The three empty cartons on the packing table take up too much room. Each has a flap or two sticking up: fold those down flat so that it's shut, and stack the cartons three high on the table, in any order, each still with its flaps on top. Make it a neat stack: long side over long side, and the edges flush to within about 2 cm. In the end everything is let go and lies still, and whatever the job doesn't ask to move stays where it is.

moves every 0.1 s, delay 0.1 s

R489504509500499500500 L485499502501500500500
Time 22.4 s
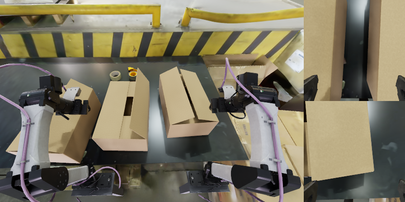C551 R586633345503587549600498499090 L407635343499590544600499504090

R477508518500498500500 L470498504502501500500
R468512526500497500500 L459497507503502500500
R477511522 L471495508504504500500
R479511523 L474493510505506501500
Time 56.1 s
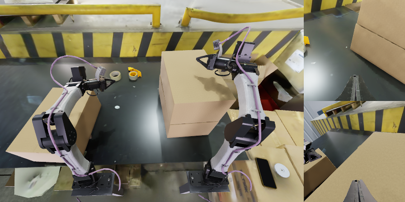C551 R554595397423516562562538568000 L441633397577533555563476426000

R470497496495505498508 L466494495496487502500
R464498495494505498505 L461495494495486502500
R470500496495504498500 L466493495497487502500
R471503497494505498509 L466493494496487502500
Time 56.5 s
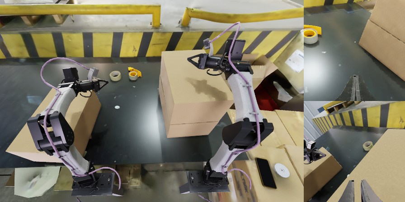C551 R542593394422519560562542567007 L430635396571537561571471435000

R471504498493506499509 L466493493496487502500
R466504496493506499506 L461495492495486502500
R470504496495505499500 L466493494497487503500
R472505496495505499511 L466492493497487503500
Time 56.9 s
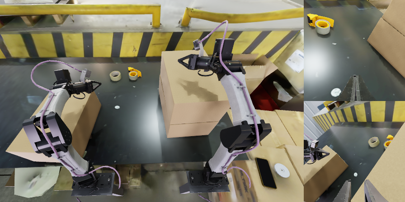C551 R530593390422523558561546564014 L419637395564541565577466446000

R471507497494506499511 L466491493497487503500
R466508496494507499506 L460491492496486503500
R471508497495506499500 L465489494498487504500
R473507497496507499510 L465488494498487504500
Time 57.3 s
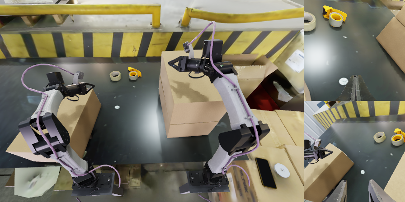C551 R519595386421527556561551561024 L408640393557545569582462457000

R472506497497507499510 L465490494497487504500
R467507495496507500506 L459490492497485504500
R472504497498506500500 L464490494498487504500
R473504498499507501511 L464493494497487504500
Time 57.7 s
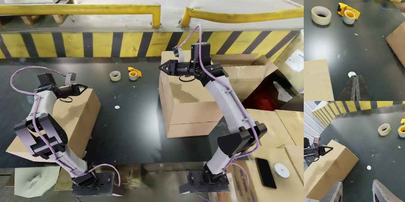C551 R508598381422532554561555557033 L397641391549549573586460469000

R472505498499508501511 L463494494496487503500
R467507496499508502506 L457495493495486503500
R471503497500507502500 L463497494496487503500
R473503498501508503510 L463502494495487502500
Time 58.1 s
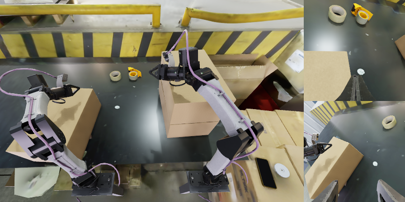C551 R497603377422535553562559552043 L386640388540551576589460480000

R473503498501508503510 L463505493494487502500
R468506496500508504506 L457505492493486502500
R472502497501507504500 L462503493495487503500
R472504499501507504511 L462502492495487503500
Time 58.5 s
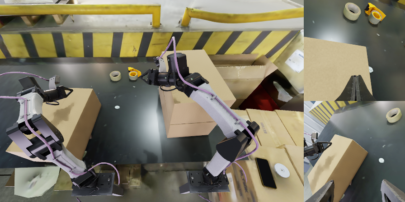C551 R487607372423536552562562548052 L376642386532555577590458493000

R472507500500508505511 L463502491494487502500
R466513498499508505506 L457503490494486502500
R471512499500507505500 L462503492495487503500
R471513501500507506510 L462504490494487503500
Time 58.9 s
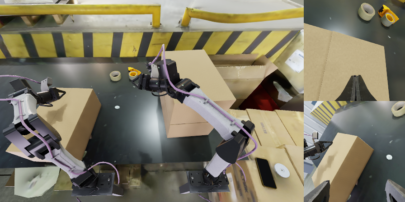C551 R478610367423536552561566544062 L365644383524559577590457505000

R470517503499507507510 L462504489494487502500
R465521501498507507506 L456503488494485502500
R469517502499506506500 L462503489495487503500
R468522503499505507511 L462504488494487503500
